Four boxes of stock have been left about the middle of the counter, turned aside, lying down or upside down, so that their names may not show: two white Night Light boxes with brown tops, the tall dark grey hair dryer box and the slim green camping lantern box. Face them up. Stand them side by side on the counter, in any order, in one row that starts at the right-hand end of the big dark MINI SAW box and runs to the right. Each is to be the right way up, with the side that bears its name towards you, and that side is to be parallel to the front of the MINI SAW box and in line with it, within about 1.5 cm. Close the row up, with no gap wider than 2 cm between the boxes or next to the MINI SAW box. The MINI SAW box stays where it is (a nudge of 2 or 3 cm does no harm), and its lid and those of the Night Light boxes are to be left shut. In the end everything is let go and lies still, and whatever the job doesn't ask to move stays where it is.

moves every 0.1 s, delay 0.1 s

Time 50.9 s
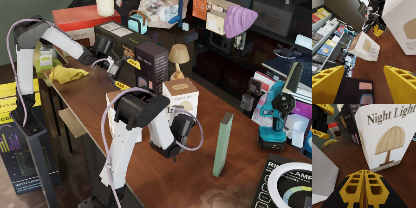C537 R515707496489525596598516507000 L477681538586528456452573451085

R519507506501502493500 L504467518502493496500
R517506505501502494500 L504467518503493495500
R517506505500502495500 L504468517503493495500
R517508505500502495500 L504467518503493495500
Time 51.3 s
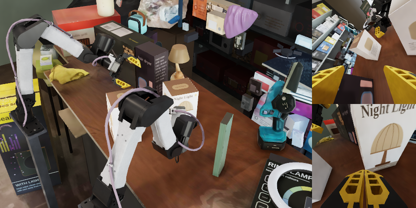C537 R517709497491526596599511506000 L478680539586528458452571449085

R517508505500502495500 L503466518503494496500
R517510505500502496500 L503466518503494496500
R517509505500502496500 L503466518503494495500
R515506504500501496500 L503467515504494494500
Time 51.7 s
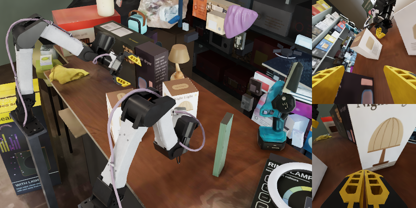C537 R519711498492526596600508506000 L478679541587529460452570447085

R513503502500501497500 L502469514504495495500
R513502502 L502470513504495495500
R512503501 L502470513504496494500
R512503501 L502470513504496494500
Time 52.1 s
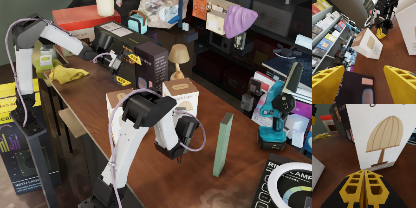C537 R519711499492526596600505506000 L478679541587530461452569446085

R511503501 L502471513504496494500
R508503501 L502475510504496495500
R504503500 L501485506502498497500
R501502500 L501496503
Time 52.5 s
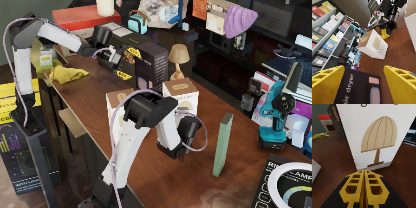C537 R522711499494526596600505505000 L478671544590526464458574447085

L500502502
L500503501
L500503500
L500503500
L500503500
L500503500
L500503500
L500502500
L501503500
L501502500
L501502500
L501502500
L500502500
L500502500
L500502500
L500502500
R501501507500502501500 L500502500
R502502513500503501500 L500502500
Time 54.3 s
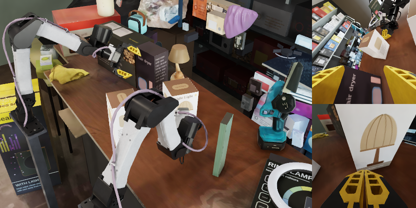C537 R522712499494526596600505505000 L478671544590526465458574447085

R499503520500504501500
R494502524500503501500
R485500528
R480498528
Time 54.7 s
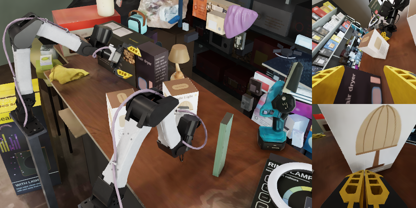C537 R521713505496527596600506503000 L478671545590526465458574447085

R477498531500502501500
R475499535
R478499537
R480499537
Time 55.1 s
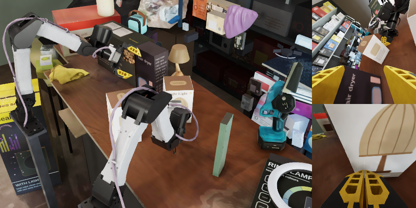C537 R513713516495527596600506504000 L478671545590526465458574447085

R486499536500502501500
R489499534
R493499532
R495499529500501501500
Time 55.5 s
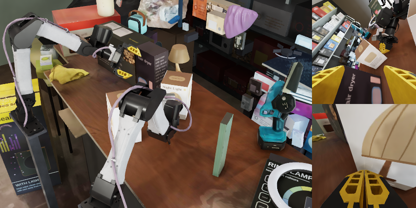C537 R509713527494527596600506505000 L478671545590526465458574447085

R497499520
R498500517
R498500516
R498500517
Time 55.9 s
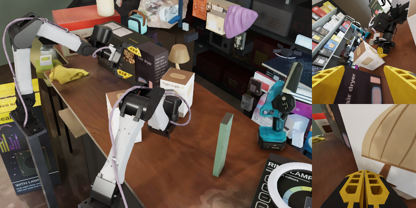C537 R509713533493527596600506505000 L478671545590526465458574447085

R497500514500501500500
R497500513
R497501512
R497501511501501499500
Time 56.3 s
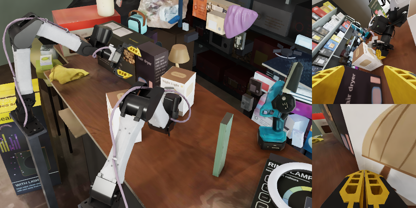C537 R509713536493527596600506506000 L478671545590526465458574447085

R499501507
R501500504
R500499503
R499498503
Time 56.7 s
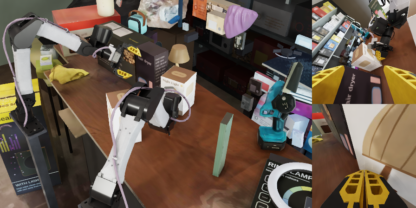C537 R510714538493526596600506506000 L478671544590526465458574447085

R499499503
R499499503
R498499503
R498499503
R500499502
R500499502
R500499502
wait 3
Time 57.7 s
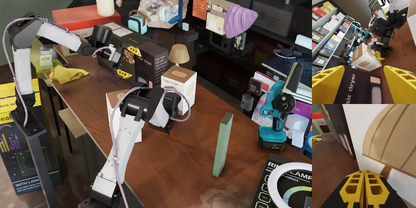C537 R510713538494526596600505505000 L478671544590526465458574447085

hold
R501499502
R502499504
R503499505
R503500504
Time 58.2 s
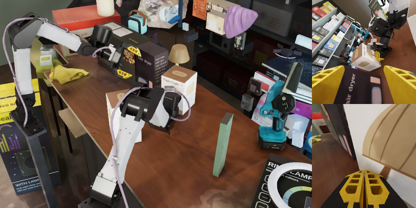C537 R510713539494525597600504505000 L478671544590526465458574447085

R502501502
R501502500
R497502491 L499497495500498501500
R493501482 L497493491499497502500
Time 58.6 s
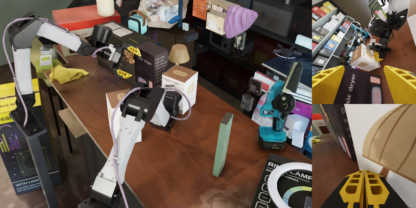C537 R511713540494525597600504505000 L478671544590526465458573447085

R498502475497501505500 L495488486498496502500
R503498471495502510500 L492481481498494502500
R510485473497502514500 L488476473497493502500
R519477471498504517500 L486476470496492503500
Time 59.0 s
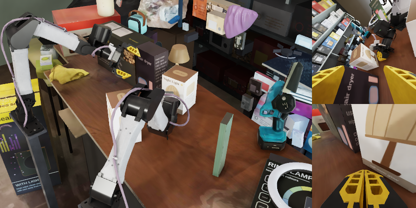C537 R510718534494531595599512502000 L477668541590528467457570443085

R521477470497504520500 L482479469494490503500
R517481469496504522500 L480482468494488504500
R512483472496503524514 L476485467492487504500
R510482474496504525506 L475486467492485504500
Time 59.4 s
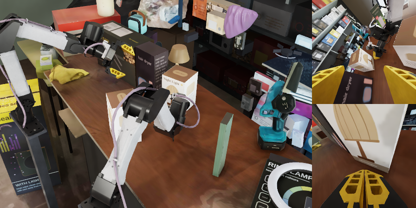C537 R518717526496535594595531492003 L471662529591530472459565437085

R504482481498502518500 L482492480493488503500
R504481483498502518506 L481495481493487502500
R504482482497503520511 L477501478491486503500
R508481481496505523517 L470504470489485503493
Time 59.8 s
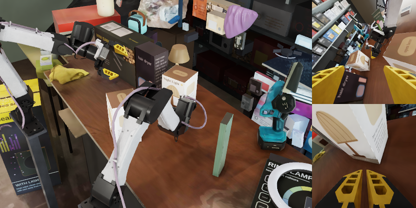C537 R521717521494541591586549484013 L465660520592532478463559429085

R512476483497507523512 L469501471488484501493
R512471486498508522517 L470506475487483500492
R512468490499508522512 L472512477485482500495
R512468490498509522517 L474517479484482499494
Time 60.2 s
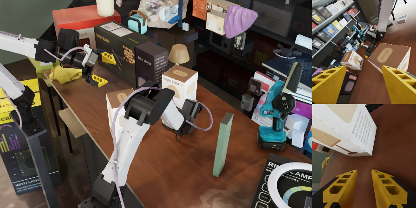C537 R525717517493547588569566470035 L455660507594530482469550420074

R513469490498509522512 L476517481484483497500
R513468490498510521517 L477519483483484496494
R512469491498511521511 L478522483483485496500
R511469492498511521517 L480524486482485497494
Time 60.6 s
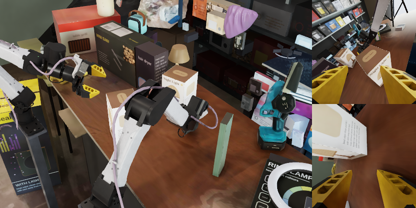C537 R528715514492553585548577457057 L448666496596524486477538411067

R512469494498512521512 L482526488482485498500
R512469496499513521517 L486527493482484499494
R512470498499513520511 L489529495483483501500
R512470501499514520511 L493534498484482503495
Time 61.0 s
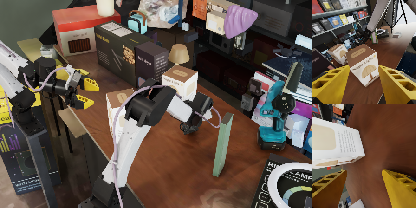C537 R531713513490557582523581446079 L444673488597520490485523404060

R513472503499514519506 L495536500485482504500
R513477505499515519500 L497538502487481504500
R513482506499515518500 L499539503488481504500
R512489507498515518500 L500540505490480504500
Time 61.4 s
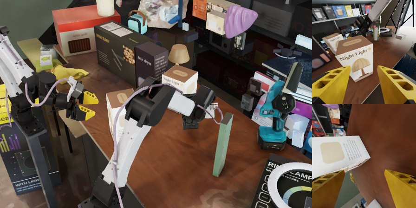C537 R534707516492556582501582443085 L445684484597524499497509400057

R510497508497515519500 L501540507491480503500
R507503509497514518500 L502536508493482502500
R505506510497513518500 L504531508494483501500
R504506512497512517500 L505525506495485499500
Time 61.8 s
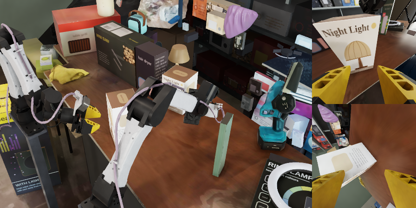C537 R538706519496557582479580444085 L446700485594532513512506401057

R502504514498511516500 L506519504495486497500
R501504515499511514500 L506515503496488497500
R500504513499510512500 L504512504497489497500
R500504509499507510500 L503505502497491496500
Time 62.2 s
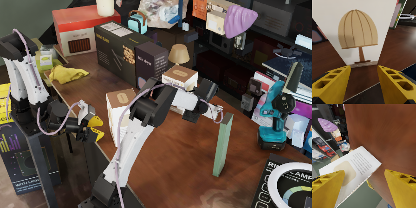C537 R539707524498557582462575446085 L448710486591535522522504402057

R501503508500506508500 L502503502497492496500
R501501507500505506500 L502501502498494496500
R500501507500504506500 L502502501499494496500
R499501507500503505500 L501500501499495497500
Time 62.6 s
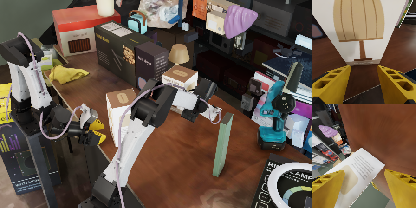C537 R540708527499557582454572449085 L449713486590536525526502403057

R499501506500503504500 L501500502499495497500
R499502506500503504500 L501499502499495496500
R499502506500503504500 L501501502500495497500
R499502506501502504500 L501500502500495497500
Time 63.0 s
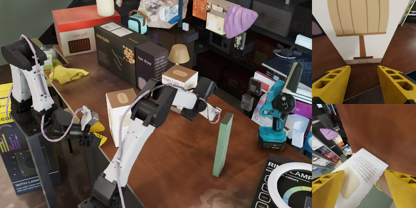C537 R540709529500557582449570451085 L449716486589537527528502404057

R499501504501501503500 L501496502500495496500
R499500502 L501494502500496496500
L500493502500496496500
L500492501500497496500
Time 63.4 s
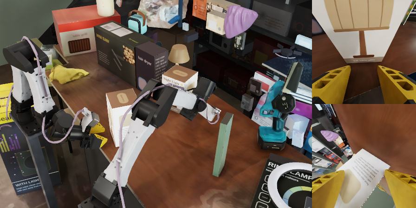C537 R540709530500557582447570452085 L449717486589537528529502404057

L500493501500497496500
L500493501500497496500
L500495501500497497500
L500496500
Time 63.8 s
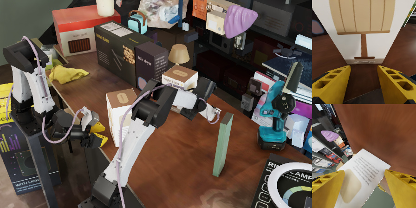C537 R540709530500557582447570452085 L449716487589534530531501405057

L500498499
hold
hold
hold
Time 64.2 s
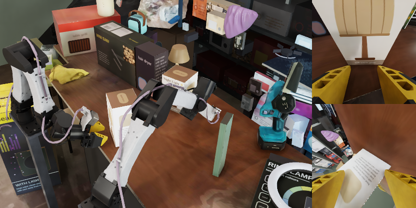C537 R540709530500557582447570452085 L449715487589533531532501405057

hold
R498501505499500500500
R496501511499501500500
R490501515
R486503516
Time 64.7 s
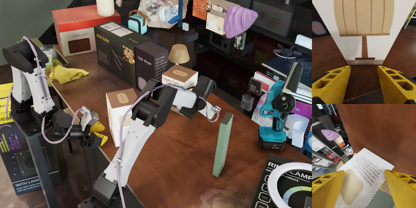C537 R539708533500556583448571452085 L449715487589533531532501405057

R483503515499501502500
R483503514
R487503510
R488503510
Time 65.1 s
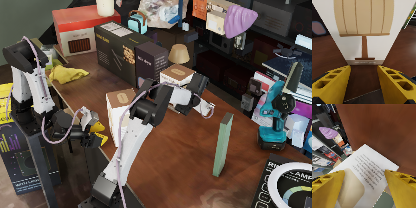C537 R533708538499556583448570451085 L449715487589533531532501405057

R490503509
R491502509
R493502506
R494501506
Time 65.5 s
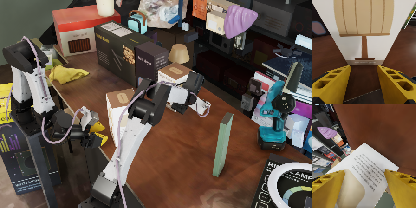C537 R531709540499557582447570451085 L449715487589533531532501405057

R494501506
R492501507
R491501507
R494502505
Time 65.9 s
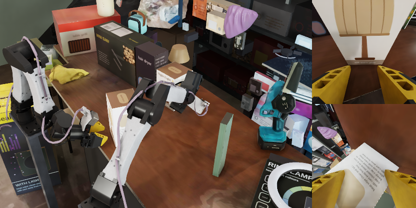C537 R529709542500557582447570452085 L449715487589533531532501405057

R498501503
hold
hold
hold
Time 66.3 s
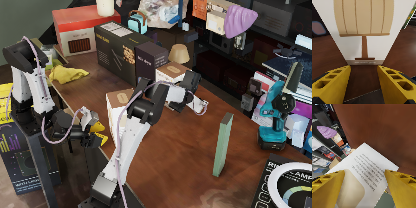C537 R529709543499557582447570452085 L449715487589533530532501405057

hold
R506501493 L506500500501502501500
R511501486500500500500 L513500500501503501500
R516500481497502498500 L520501503502502502500
R518498477495503497500 L524502510503500502500
R521496474493504496500 L529502514503498503500
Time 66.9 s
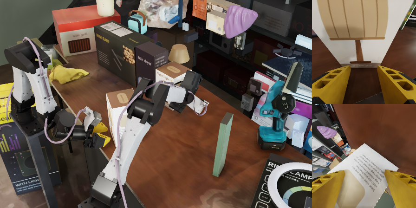C537 R530710541499558581447569450085 L455715486590533528530499405057

R523490473492505494500 L531502515504497503500
R524482474493506492500 L537501517503496502500
R525473477494506490500 L539502519503496502500
R521467483498504490500 L527503516503497503500
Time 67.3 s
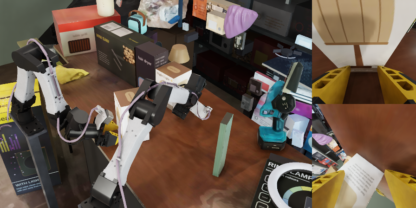C537 R534715534503568573445562444085 L466715490589533532535499406057

R522462484499504490500 L526502517503497503500
R523461481497505490500 L530502519503497502500
R525461478496506489500 L537501522502496501500
R528457478496506487500 L536501524502496502500
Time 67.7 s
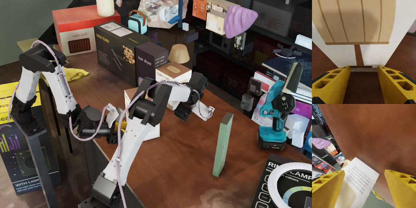C537 R536714529507573567446560441085 L477715493587533536538499408057

R527456478496506487500 L533501523502496502500
R526456477495505487500 L531501522502496502500
R524457476495505487500 L528501522502496502500
R523458475494505487500 L525502522502495501500
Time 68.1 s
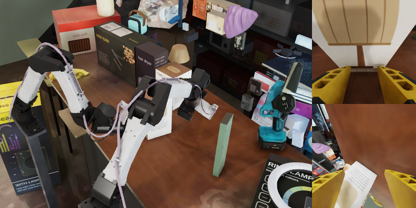C537 R540710523514579560448557437085 L487715498586534539542499409057

R522457472492505486500 L522501522502494501500
R522455470491505485500 L520502522502494501500
R522452465489505483500 L518501521502494501500
R520450460487505483500 L518501520502494501500
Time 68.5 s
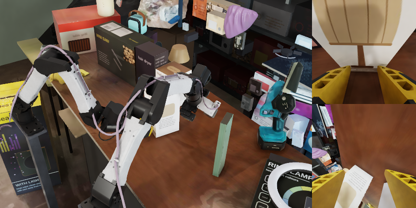C537 R544706515523585548450553431085 L494715501584533542545499411057

R515448457484504483505 L513500518502495501500
R512448457483503482505 L507499516501496500500
R511456469489502485500 L503498514501497500500
R512456468489502484500 L501500511502497501500
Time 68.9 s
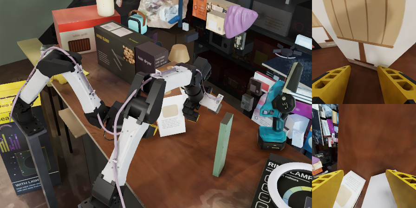C537 R547698503534589530454544423089 L497715502584533544547499412057

R509455462486503485500 L501500510502497501500
R507457466489502486500 L501500510502497501500
R508452466489502485500 L501500511502498501500
R505452461487502486500 L500500511502497501500
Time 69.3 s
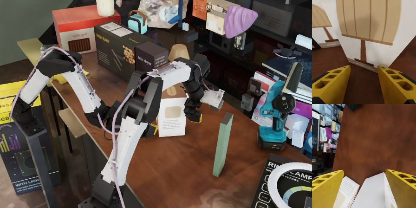C537 R548693494541590517456536418089 L497715502584533544547499412057

R505457462487503487500 L500501510502498501500
R506456461488503486500 L500501508
R504456457486503486500 L500501505
R503457458487503487500 L500500503
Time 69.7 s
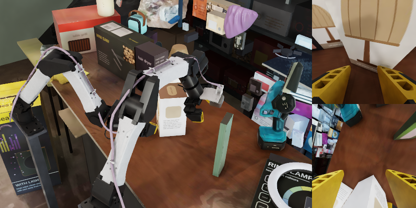C537 R547686484547588501456525413089 L497715505583533545548500412057

R502459455486504488500
R501461452485504489500
R502466458487504490500
R502466458487504489500
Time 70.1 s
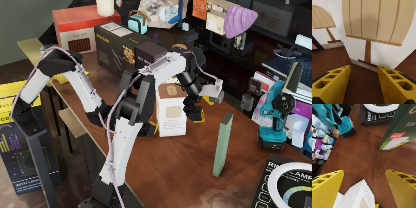C537 R547679473553584488456515412089 L497715505583533546548501412057

R501468457487504490500
R500471461489504491500
R499473463489503492500
R499477465490503493500
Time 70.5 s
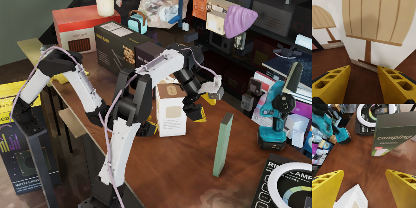C537 R546673466557579478454509411089 L497715505583533546548501412057

R499480466490503494500
R499481469491503494500
R499481471493503495500
R499482472494503495500
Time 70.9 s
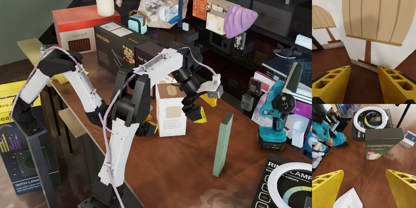C537 R546671461559576472454503412089 L497715505583533546548501412057

R499483473494503495500
R499483473494503495500
R500483473494503495500
R500484474495503496500
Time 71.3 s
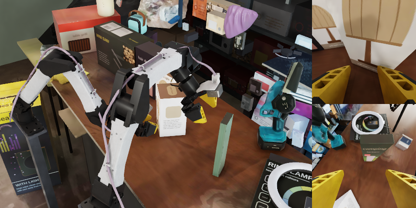C537 R546669459560574469453501412089 L497715505583533546548501412057

R500485477496503496500
R500487479497502496500
R500488480497502497500
R500488481497502497500
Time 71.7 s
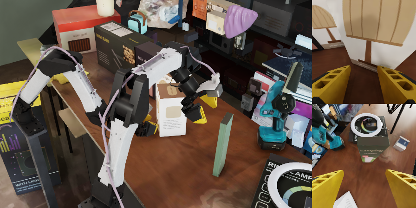C537 R545669457560573468453499412089 L497715505583533546548501412057

R501487482498502496500
R501489485498502497500
R500493490
R500498496
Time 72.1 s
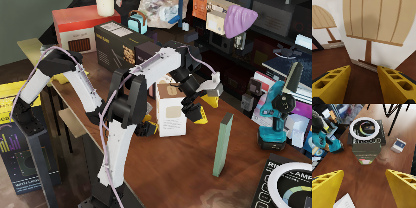C537 R546665453562571466451500413089 L497715505583533546548501412057

R500502499
R500502500
R500502500
R500502500
R500502500
R500502500
R500502501
R500502501
R500502501
R500502501
R500502501
R500502501
R500502501
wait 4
L502500496500506501500
L505501492500512501500
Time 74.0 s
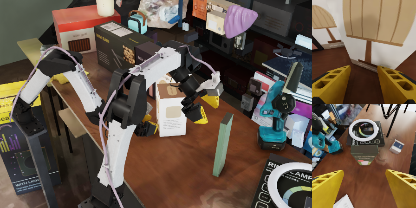C537 R546665453562571465451500413089 L497715505583533546548501412057

L506501491500516501500
L503504491501517502500
L500507491502519504500
L499507490502521504500
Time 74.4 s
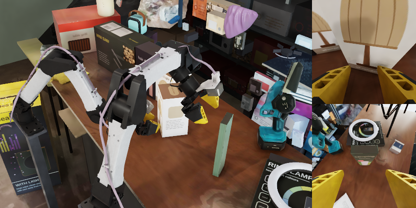C537 R546665453562571465451500413089 L501714504588531535537499407057

L498506491502523503500
L498504491501523503500
L497503497501518503500
L497501503501513502500
